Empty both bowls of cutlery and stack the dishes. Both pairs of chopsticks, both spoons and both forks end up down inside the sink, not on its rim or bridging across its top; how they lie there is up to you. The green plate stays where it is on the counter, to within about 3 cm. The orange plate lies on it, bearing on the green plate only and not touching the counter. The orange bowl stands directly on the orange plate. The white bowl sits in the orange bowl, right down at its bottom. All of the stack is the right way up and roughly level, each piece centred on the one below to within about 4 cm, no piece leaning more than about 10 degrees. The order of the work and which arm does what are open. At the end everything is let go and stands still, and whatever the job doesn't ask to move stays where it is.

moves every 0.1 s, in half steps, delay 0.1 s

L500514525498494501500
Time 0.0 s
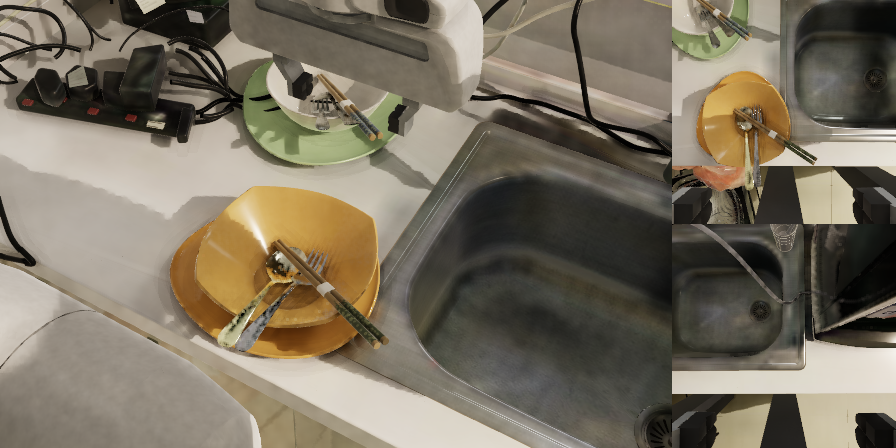C548 R614597318502600505586501449078e552526213 L504605379501600501587500451079e446523279

L499530551498486501500
L499544574496480501493
L497556589492476502493
L498562597490474503500
L501564601489474504500
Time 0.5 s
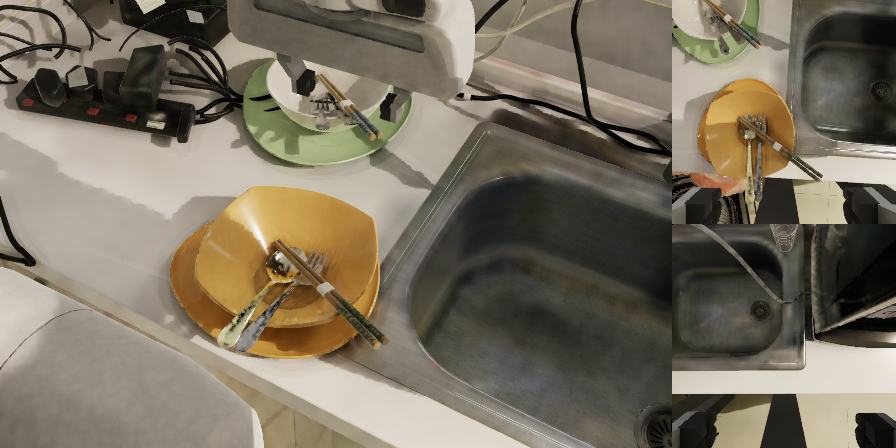C548 R614597318502600505586501449078e552526213 L504611389502600501592499461070e452520288

L501562601489474504495
L503562600490474503495
L503560600490474503493
L502560598490474503500
L502560598490474503495
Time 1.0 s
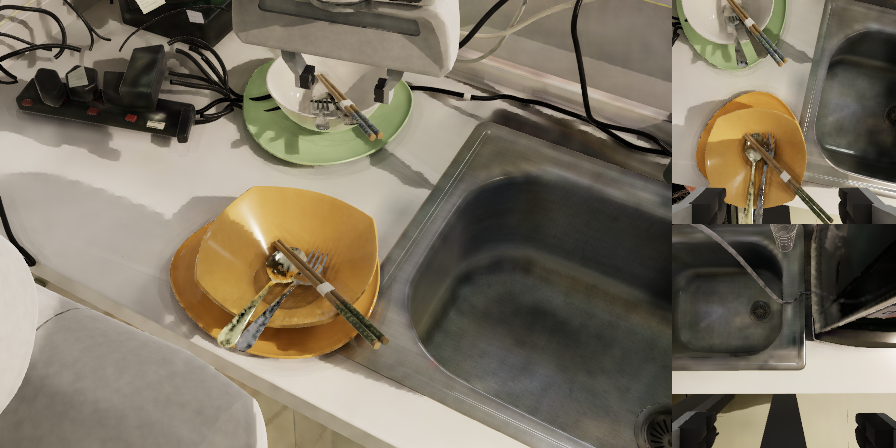C548 R614597318502600505586501449078e552526213 L503620405501600498596499474060e461517308

L502560598492472502500
L502562598492472501500
L502562598492472501500
L501562596492472501496
L502562598492472501500
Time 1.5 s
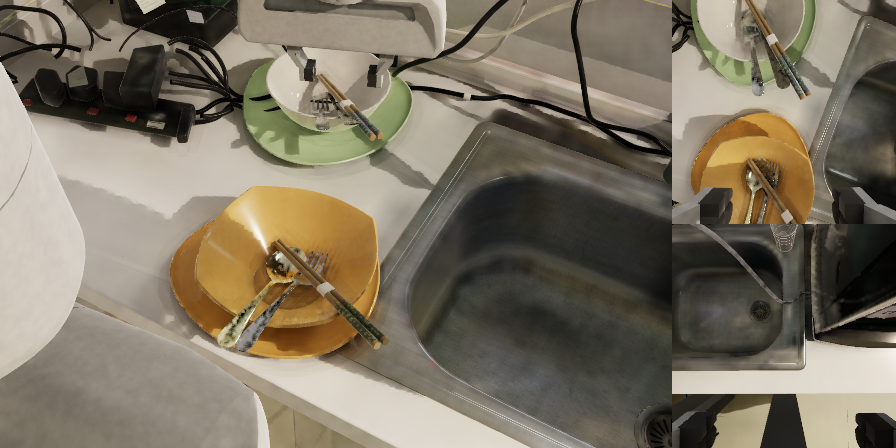C548 R614597318502600505586501449078e552526213 L503629421500600495599499488051e468519326

L504562597492474501493
L504564597493474498500
L504564597493474498500
L504564597494472500500
L502564598494472500494
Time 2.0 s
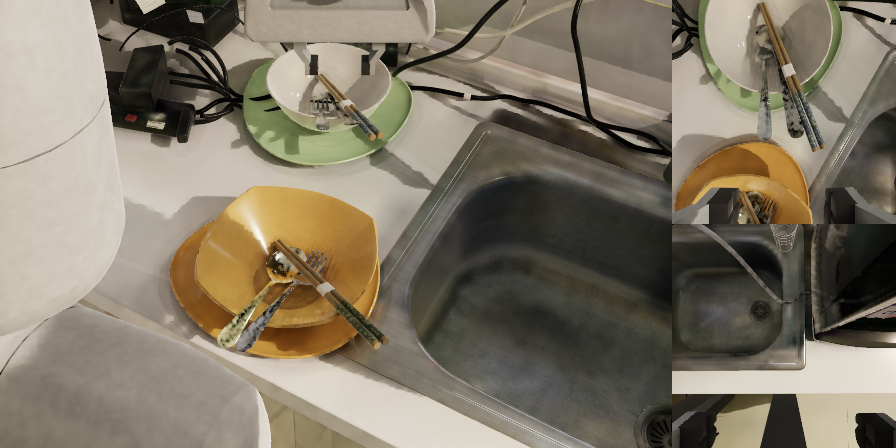C548 R614597317502600505586501449078e552526213 L503637435501600492600499501048e474524341

L504564597492472501494
L504564597492472501500
L501564596491472499500
L503562594491474499494
L502556585491476499494
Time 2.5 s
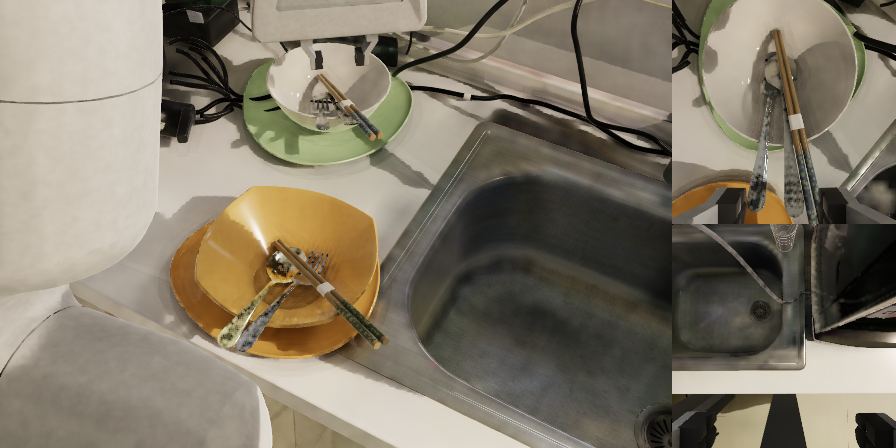C548 R614597317502600505586501449078e552526213 L503647451502600491599499516038e478533355

L502548571492480501500
L502540560492482501500
L504534551494484500500
L503530543494486500500
L501526537493486498500
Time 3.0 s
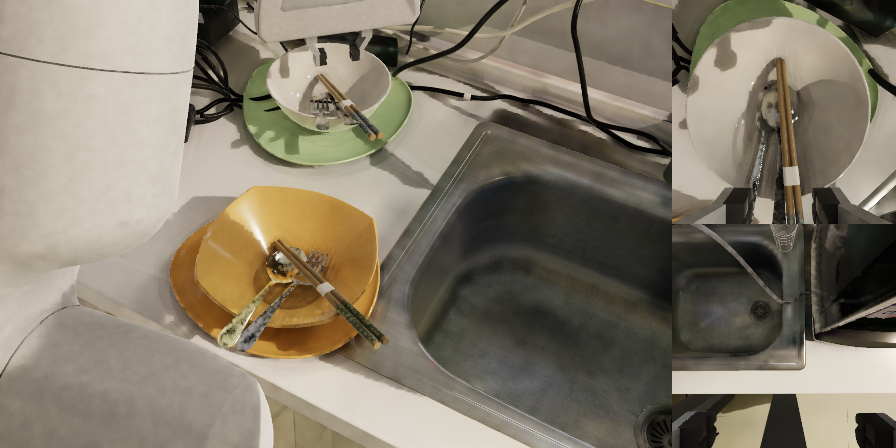C548 R614597318502600505586501449078e552526213 L503653461502599489597500524033e480542365

L502524531493488498500
L500522527495490497500
L500520521496490499500
L500520521496490499500
L502520518496490499500
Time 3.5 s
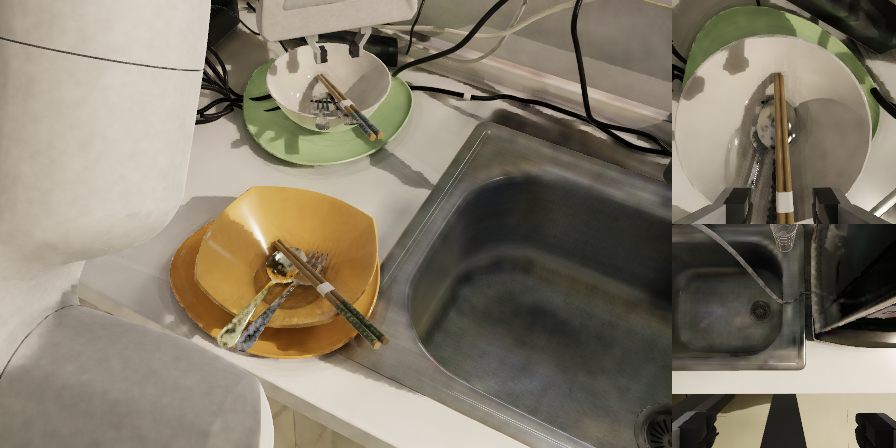C548 R614597318502600505586501449078e552526213 L503655465503599489596500528033e481546368

L500520521496492499500
L501518516496492499500
L500514513496494499500
L501512508495494497500
L499510504495494497500
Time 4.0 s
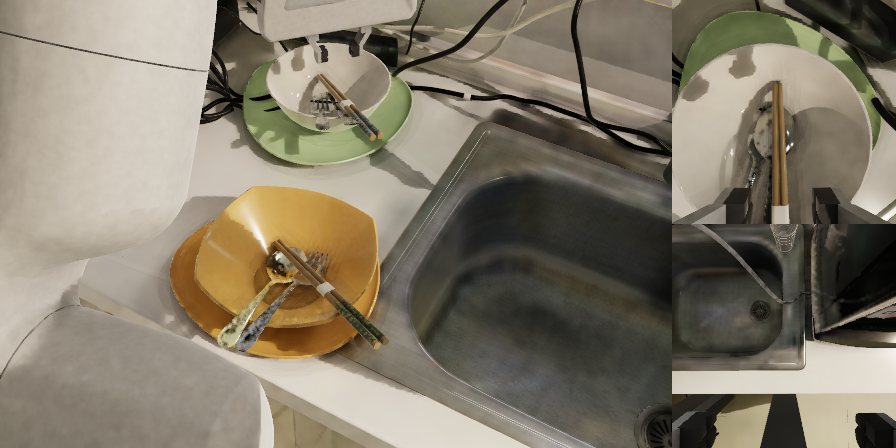C548 R614597318502600505586501449078e552526213 L503656467503599488596501529033e481548370

L499510504495494497500
L499510503496494499500
L501510504
L501508504
L503504501
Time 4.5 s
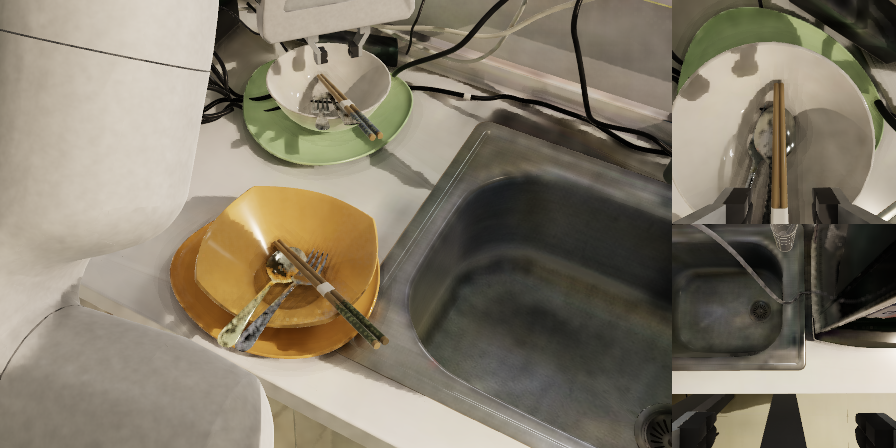C548 R614597318502600505586501449078e552526213 L503657468504599487595501532033e481549371

L501502502
L500498500
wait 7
L501528491
L502556487
L501572485
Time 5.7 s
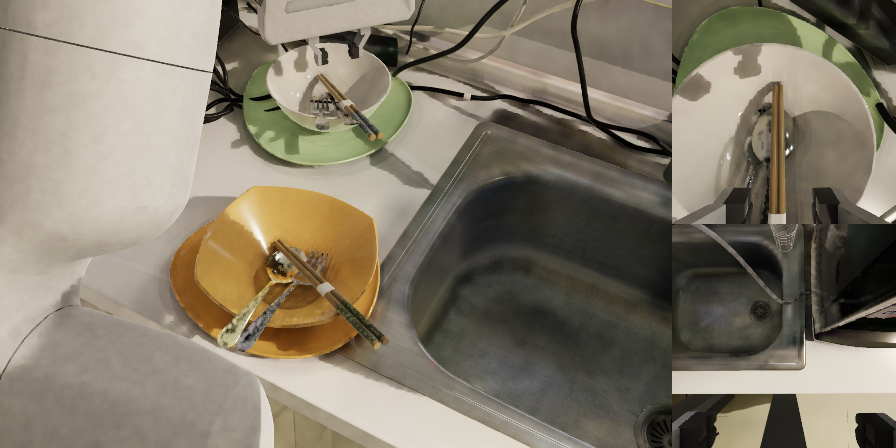C548 R614597318502600505586501449078e552526213 L503660467504599486595501532033e482551372

L502578487
L503566489
L504550492
L504536494
L506528494
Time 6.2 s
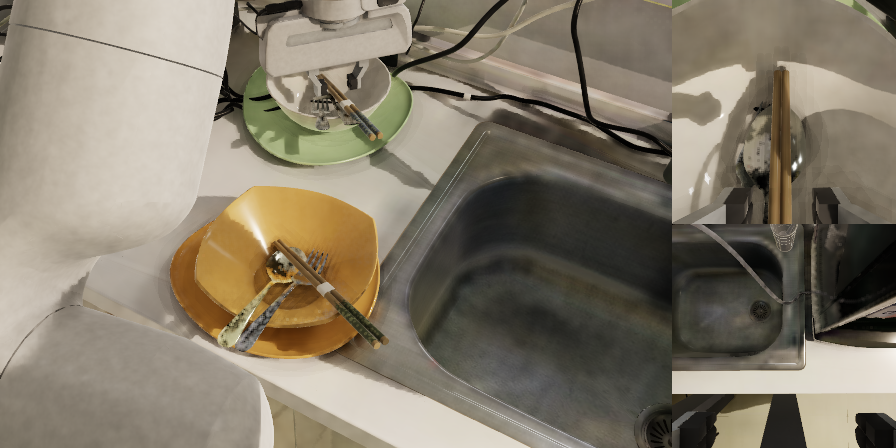C548 R614597318502600505586501449078e552526213 L503670466503599485594502533033e483555374

L505520496
L505514496
L505510496503500497495
L505508496503500497495
L505508496503500497493
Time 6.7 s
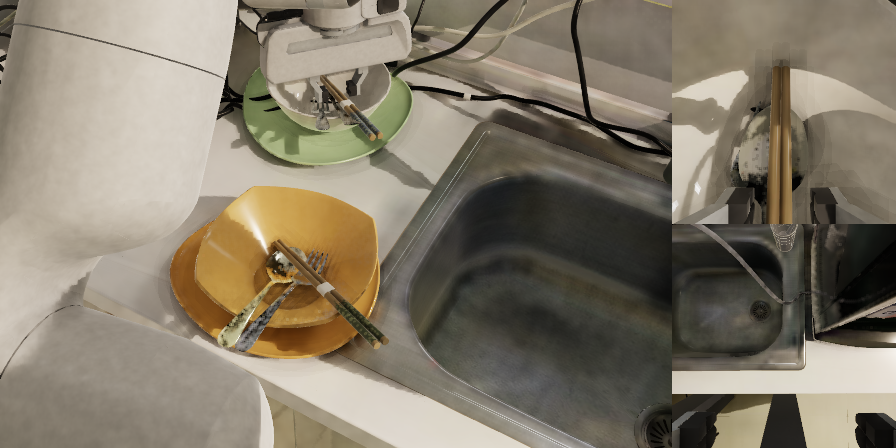C548 R614597318502600505586501449078e552526213 L503671466503599486594502533025e483556375

L504508494501502497493
L503506495501502497493
L502508493499502498493
L499510492499502498494
L499510492499502498495
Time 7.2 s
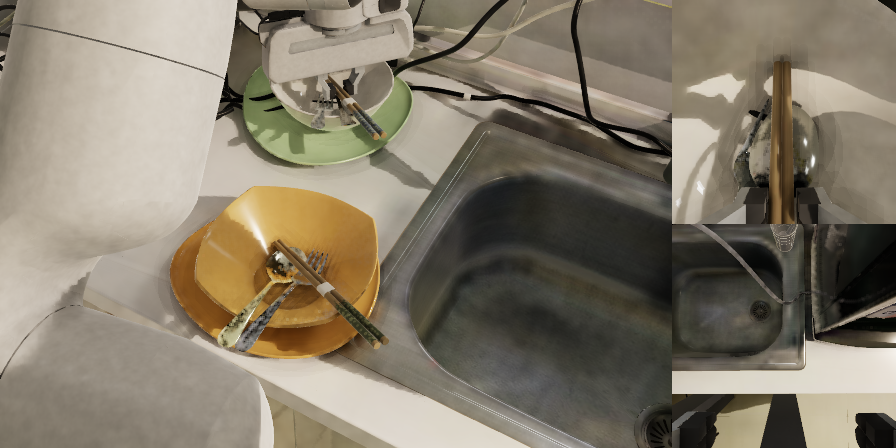C548 R614597318502600505586501449078e552526213 L503671466504599487594501533014e483555374

L499510492497502499495
L499510492497502499495
L499510492497502499495
L499510492497502499506
L498510492
